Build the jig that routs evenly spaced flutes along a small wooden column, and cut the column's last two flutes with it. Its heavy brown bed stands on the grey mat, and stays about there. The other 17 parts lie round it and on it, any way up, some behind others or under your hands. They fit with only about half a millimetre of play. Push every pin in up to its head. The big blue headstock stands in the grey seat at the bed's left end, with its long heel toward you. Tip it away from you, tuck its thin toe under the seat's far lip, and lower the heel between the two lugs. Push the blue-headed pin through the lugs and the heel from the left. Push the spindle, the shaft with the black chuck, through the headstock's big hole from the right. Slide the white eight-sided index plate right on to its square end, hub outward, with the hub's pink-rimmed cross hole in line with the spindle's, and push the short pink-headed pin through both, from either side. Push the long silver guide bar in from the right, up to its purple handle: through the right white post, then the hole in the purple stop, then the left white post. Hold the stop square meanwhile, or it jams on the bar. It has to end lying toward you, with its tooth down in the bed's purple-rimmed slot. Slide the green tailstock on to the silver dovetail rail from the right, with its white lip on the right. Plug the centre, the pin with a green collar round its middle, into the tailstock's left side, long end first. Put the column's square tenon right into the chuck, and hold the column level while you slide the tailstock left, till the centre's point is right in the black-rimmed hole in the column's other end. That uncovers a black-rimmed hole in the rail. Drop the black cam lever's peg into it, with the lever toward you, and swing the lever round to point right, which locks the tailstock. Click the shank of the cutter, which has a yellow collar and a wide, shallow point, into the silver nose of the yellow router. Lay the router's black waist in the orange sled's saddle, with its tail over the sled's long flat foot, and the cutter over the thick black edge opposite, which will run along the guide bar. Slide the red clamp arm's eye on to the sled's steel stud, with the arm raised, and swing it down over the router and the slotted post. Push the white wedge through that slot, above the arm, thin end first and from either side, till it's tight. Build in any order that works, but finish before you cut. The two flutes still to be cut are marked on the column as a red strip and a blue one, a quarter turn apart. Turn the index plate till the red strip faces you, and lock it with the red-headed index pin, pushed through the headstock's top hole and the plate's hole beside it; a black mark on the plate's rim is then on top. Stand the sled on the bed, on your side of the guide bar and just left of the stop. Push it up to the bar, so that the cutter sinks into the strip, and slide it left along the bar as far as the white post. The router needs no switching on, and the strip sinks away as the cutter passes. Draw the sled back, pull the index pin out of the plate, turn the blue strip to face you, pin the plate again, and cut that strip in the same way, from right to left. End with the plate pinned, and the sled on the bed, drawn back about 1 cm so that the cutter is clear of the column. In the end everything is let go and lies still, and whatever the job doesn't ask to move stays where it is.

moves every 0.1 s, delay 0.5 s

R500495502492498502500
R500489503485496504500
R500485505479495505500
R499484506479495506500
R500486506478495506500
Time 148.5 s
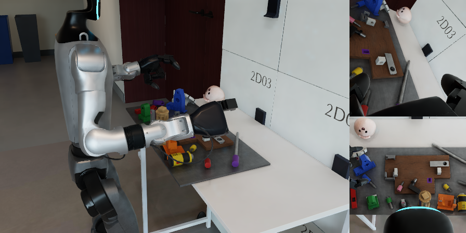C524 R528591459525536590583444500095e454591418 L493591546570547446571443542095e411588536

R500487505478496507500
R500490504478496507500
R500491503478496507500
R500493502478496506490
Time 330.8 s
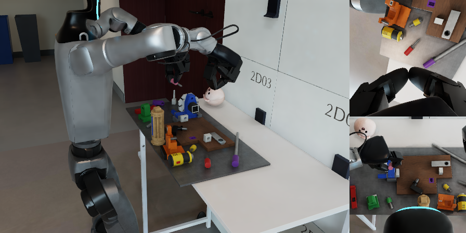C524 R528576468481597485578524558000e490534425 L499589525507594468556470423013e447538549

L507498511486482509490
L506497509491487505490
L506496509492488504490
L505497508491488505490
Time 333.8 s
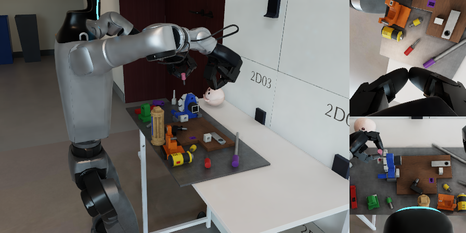C524 R528576468481597485578524558000e490534425 L507589539517565426598484509013e444542551

L502507504494492505490
L501508502496495504490
L501509502497496503490
L502507502498496503490
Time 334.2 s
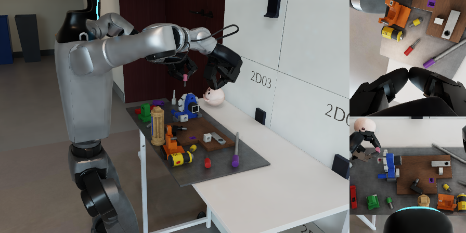C524 R528576468481597485578524558000e490534425 L509591542526555421595500531013e444543551

L502505501499498502490
L501502501
hold
hold
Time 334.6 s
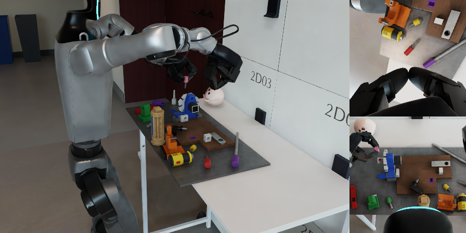C524 R528576468481597485578524558000e490534425 L509593543530551420592506538013e445544551

hold
hold
hold
hold
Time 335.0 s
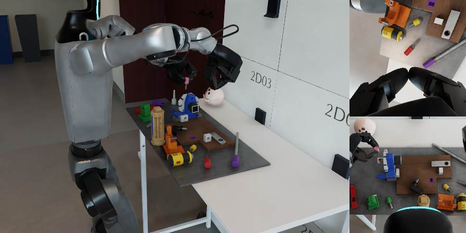C524 R528576468481597485578524558000e490534425 L510594544532550419591508541013e445545551

L499505499502501498490
L498509499503502495490
L498510498504503493490
L499509499504503492490
L500508498505503492490
L500508499505503492490
L500508499505503492490
L499509499504503492490
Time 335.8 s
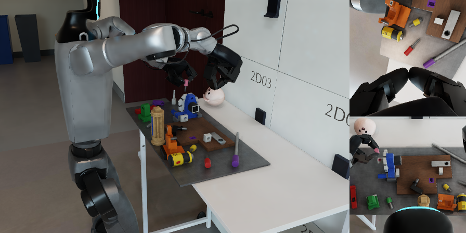C524 R528576468481597485578524558000e490534425 L509597543532551420591506540013e445546551

L500506499503502494490
L500503500502501496490
L501501500
L501501500
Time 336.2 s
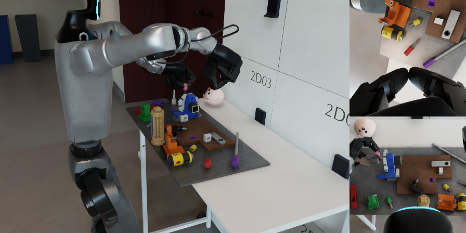C524 R528576468481597485578524558000e490534425 L509600543533552421593497537013e446550551

L501501499
L500500498
L499500498
L498501498
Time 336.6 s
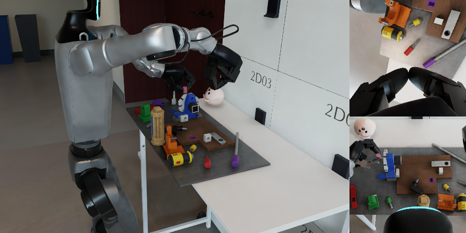C524 R528576468481597485578524558000e490534425 L508603543534553422593491535013e446554551

L498500502
L498501503
L499501504
L500501504
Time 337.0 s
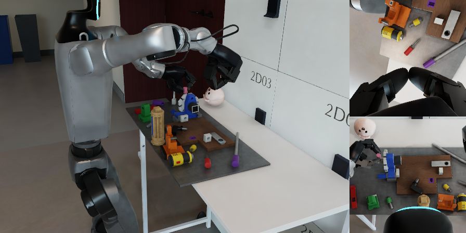C524 R528576468481597485578524558000e490534425 L509603542535553423593490535013e446554550

L501500501
L502500498
L501500497
L500501496
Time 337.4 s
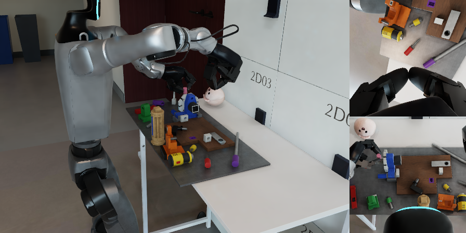C524 R528576468481597485578524558000e490534425 L508603543535553422593490535013e446554550

L498501498
L497501499
L497501501
L498501503
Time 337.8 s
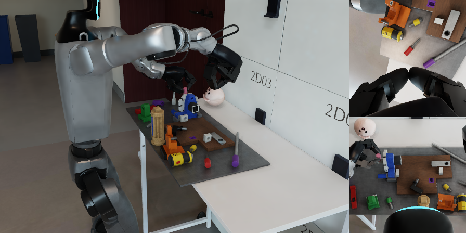C524 R528576468481597485578524558000e490534425 L509604543534553422593490534013e446555550

L499501503
L501501503
L501501500
L501500498
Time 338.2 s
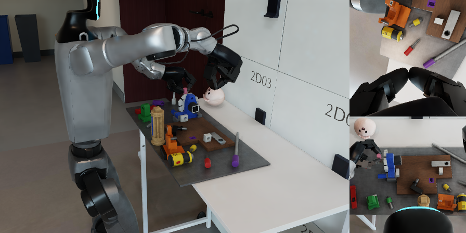C524 R528576468481597485578524558000e490534425 L509604542535553423593489535013e446555550

L500501499
L499502499
L499502500
hold
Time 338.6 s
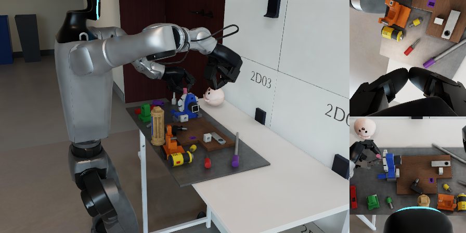C524 R528576468481597485578524558000e490534425 L509604543534553423593490534013e446555550

hold
hold
hold
L499501499502500495490
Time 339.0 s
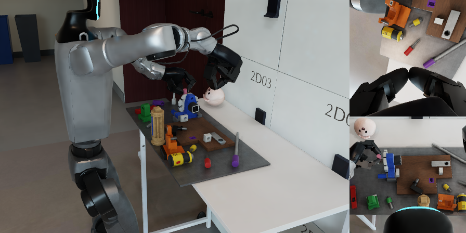C524 R528576468481597485578524558000e490534425 L509605543534553422593490534013e446556550

L498501499504500491490
L498501499504501493490
L499499499502501496490
hold
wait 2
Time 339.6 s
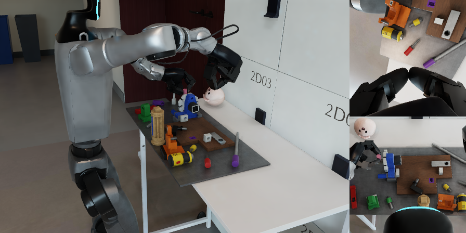C524 R528576468481597485578524558000e490534425 L508605543537552423593487535013e446556550

hold
hold
L500502500502500503490
L501503500503500504490
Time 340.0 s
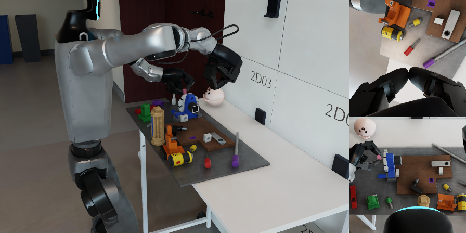C524 R528576468481597485578524558000e490534425 L508605542539552424592481534013e446557550

L500504500502500502490
L500503501500500497490
L500503501496501497490
L501503501494501499490
L501503501495501503490
L502504500497500506490
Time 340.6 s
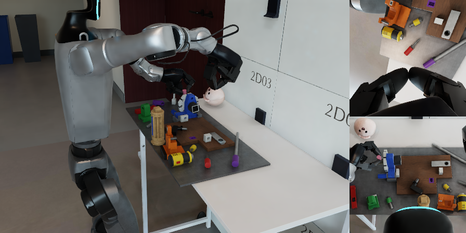C524 R528576468481597485578524558000e490534425 L508606543538554425592483534013e446557550

L502504500500499506490
L502504499503499505490
L500504498505499502490
L499505499506500499490
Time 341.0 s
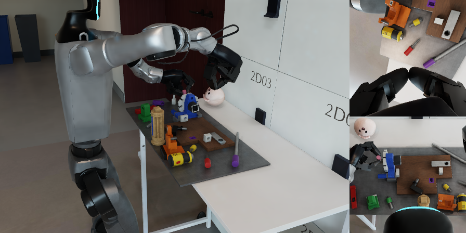C524 R528576468481597485578524558000e490534425 L508606543538551423592481533013e446560550

L499505500502500496490
L499505500499501495490
L499505501496501498490
L500505501495501501490
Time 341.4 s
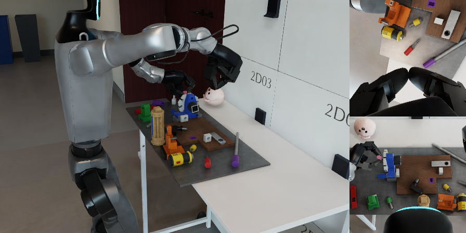C524 R528576468481597485578524558000e490534425 L509607543537553423593485534013e447559549

L501505500497500503490
L501503500501499503490
L500502500502499503490
L500503499501500503490
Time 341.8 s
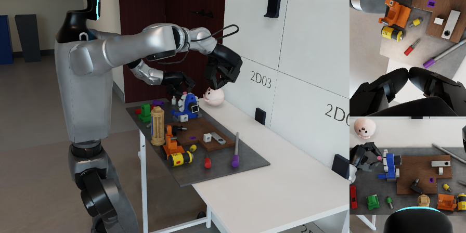C524 R528576468481597485578524558000e490534425 L509608543539552424592480533013e447561549

L499502500
L500502500
L499502499
L499502500
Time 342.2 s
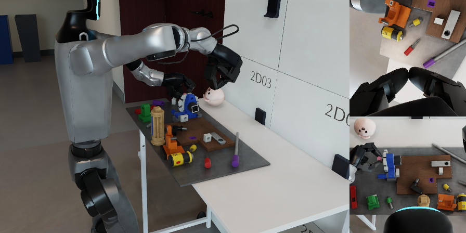C524 R528576468481597485578524558000e490534425 L509609543538551423592482534013e447563548

L499502500
hold
hold
hold
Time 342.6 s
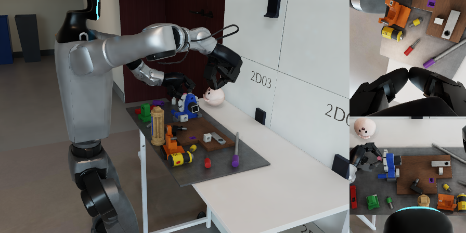C524 R528576468481597485578524558000e490534425 L509609543538552423593483534013e447562548

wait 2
L500501500498500504490
L501500500496500508490
L502500500495500511490
L502500500494499512490
L501501500496499508490
L500501500497499504490
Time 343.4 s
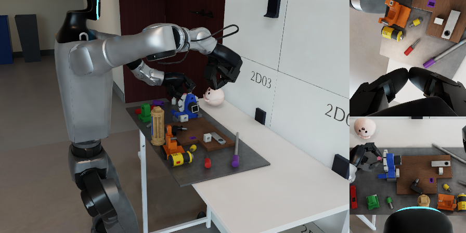C524 R528576468481597485578524558000e490534425 L509609543537552423593484534013e447562548

hold
hold
hold
L500500499500500500530
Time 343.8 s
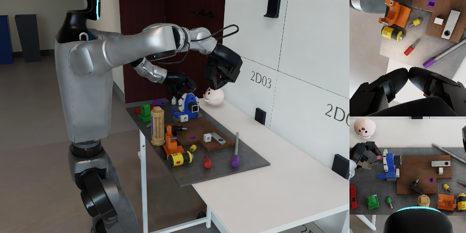C524 R528576468481597485578524558000e490534425 L509609543531553421594496534013e448560548

L500500499500500500530
L499500499500501500524
L502496500500501497516
L502495501500500497511
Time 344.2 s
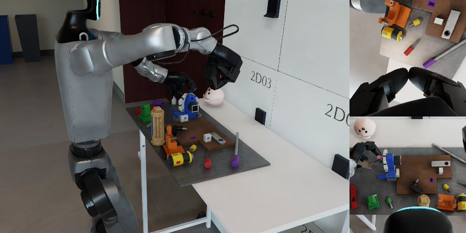C524 R528576468481597485578524558000e490534425 L509609544530553420594499535013e448560548

L502496502500500498508
L502497501500499499506
L502497501500500499506
L501498501501500499505
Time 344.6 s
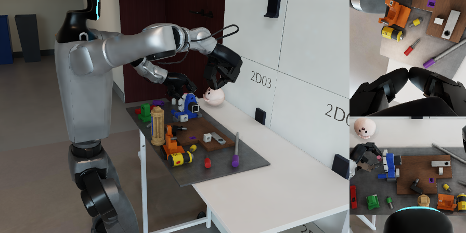C524 R528576468481597485578524558000e490534425 L509611543529553420594501534029e448560548

L501498501500500499505
R498513495503506499514 L497492510500500500505
R497526489507512498509 L493486520
R496530487509515498517 L489481529
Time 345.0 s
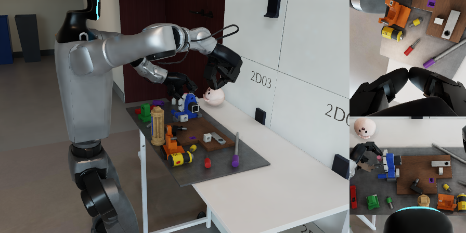C524 R528576468481597485578524558000e490534425 L509610543529552420594500534033e448560548

R497525490510514497514 L489477532
R498519493509511497512 L490478530
R497520492508512497518 L491472524503500499500
R498521491508512497516 L491466518507500500500
R498520492508511498514 L490469512507501501500
R498518493508510497519 L489474502509502504500
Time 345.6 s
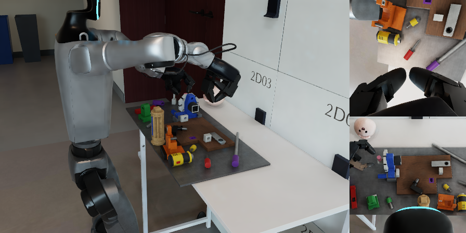C524 R527586463481598496586518547007e490539422 L505605552529553420594501534034e445557551

R498519493508511497517 L491471497512502504500
R498519492508511497514 L491469495513501504500
R499523491510513497519 L489475492515502506500
R499526490511515496517 L488477492518502506500
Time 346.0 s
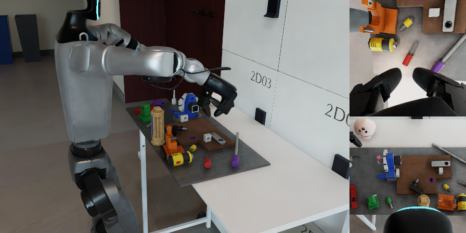C524 R526594460483598505592514536015e489545419 L503594559531556423594496534034e441551553

R498530489512517496516 L487483493521502506500
R499529490512517495512 L487492492522503507500
R500529489512517496510 L488496492523503507500
R501530489512517496508 L489495492523503505500
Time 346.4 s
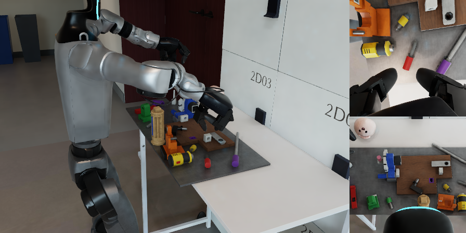C524 R525602456487598516597509524027e487553416 L501580560530567432594491532034e435539553

R501518493509511497506 L489498493523502505500
R502506498505505497506 L489501493523503505500
R501498501502500498505 L490511493524503505500
R499500500501500500505 L491519494523503504500
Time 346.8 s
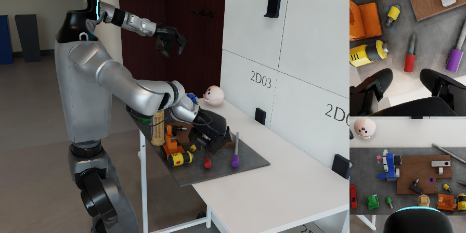C524 R524615451494596529600504505037e483562413 L497572558525582449595488528034e427531552

R498500500500500501505 L494518495517502503500
R497501500500500501505 L496515496512502502500
R497501500500500501505 L497515497509502502500e504506503
R498500501500499500505 L497515497509502502500e504506503
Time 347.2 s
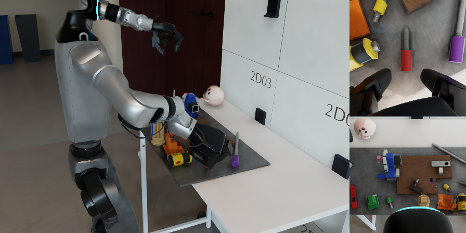C524 R524621448502593537600501493039e480567412 L494570556521593471596485522034e423528551

R499499501500499500505 L500509496508503501500
R500500500500500500505 L502505496508503499500
R500500500500500500505 L500508496506503501500
R500500500500500500505 L499510496506502501500
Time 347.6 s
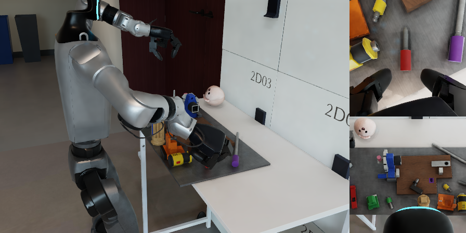C524 R524621448502593537600501492039e480567412 L491575555518598488597484518034e423528551

R500500500500500500505 L498510497506502501500
R500500500500500500505 L498509497504502501500
R500500500500500500505 L499505498503502501500
R500500500500500500505 L500503498
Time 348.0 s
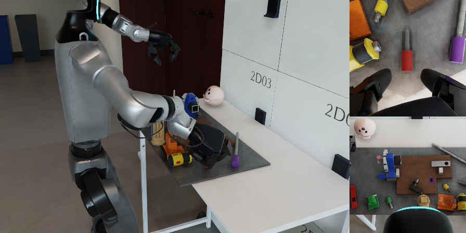C524 R524620448502593538600501493039e480567412 L490579555517598496597484516034e424530552

R500500500500500500505 L500503498
R500500500500500500505 L501503497
R500500500500500500505 L501503497
R500500500500500500505 L501501498
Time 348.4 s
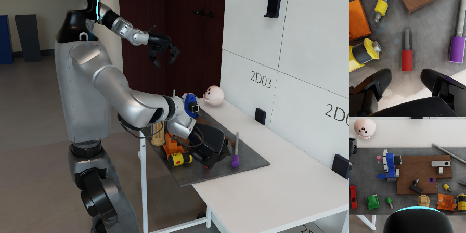C524 R524620448502593538600501493039e480567412 L490581554517599500597483515034e425530552

R500500500500500500505
R500500500500500500505
R500500500500500500505
R500500500500500500505
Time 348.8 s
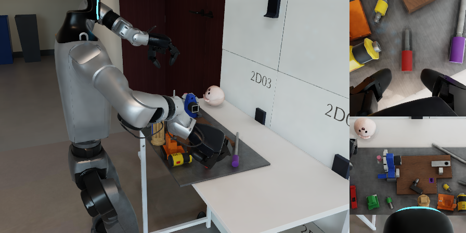C524 R524620448502593538600501493039e480567412 L490582554516599501598484514034e426530552

R500500500500500500505
R500505503500500500505
R500509506500500500505
R500510505500500500505
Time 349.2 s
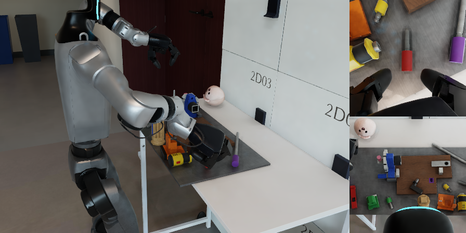C524 R524620448502593538600501493039e480568412 L490582554516599501598484513034e426530552

R501508503499500499505
R501507503499500499505
R500507503499499499505
R500507502499499499505
R500507502499499499505
R499508503499500499505
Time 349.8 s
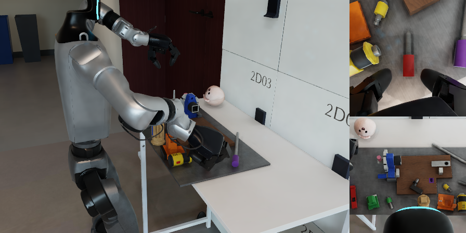C524 R524623450501592539600502492039e480569413 L490582554516599501598484513034e426530552

R500505501499500499488
R500503500499500500488
R500501499499499500492
R500501499499499500495
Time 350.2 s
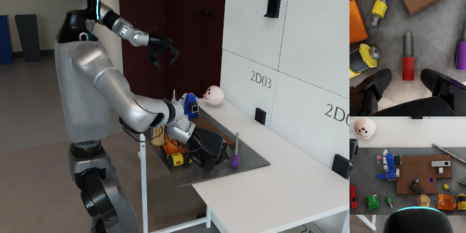C524 R524625451501592539600502493039e480571414 L490582554516599501598484513034e426530552

hold
hold
hold
R500500500500500500469
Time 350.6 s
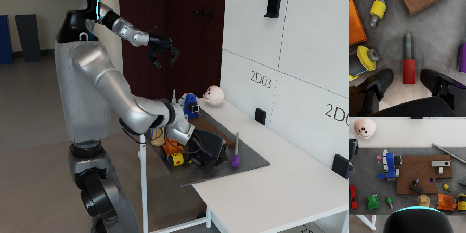C524 R523627452502592538600502492033e480572415 L490582554516599501598484513034e426530552

R500500500500500500469
R500500500500500500480
R500500500500500500487
R500500500500500500487
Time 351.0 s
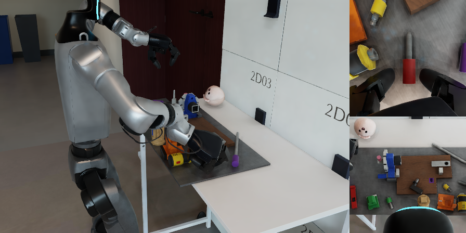C524 R523627452501593538600501493032e480572415 L490582554516599501598484513034e426530552

R500500500500500500487
hold
hold
hold
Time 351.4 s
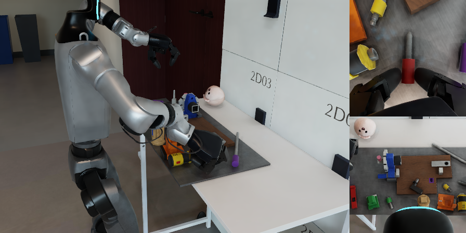C524 R523627452501593538600501493015e480572415 L490582554516599501598484513034e426530552

hold
R500489500
R500477500
R500463514506496499490
R499456528512493498490
R498455539517489498490
R498457543519487498490
R499467544519487498490
R499475543519487498490
R500486530514491498490
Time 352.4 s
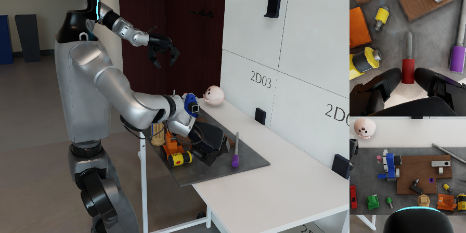C524 R524616455502591542600499497015e481568414 L490582554516599501598484513035e426530552

R502491530514491497490
R502496535516490497490
R501498528512492497490
R502497528513491496490
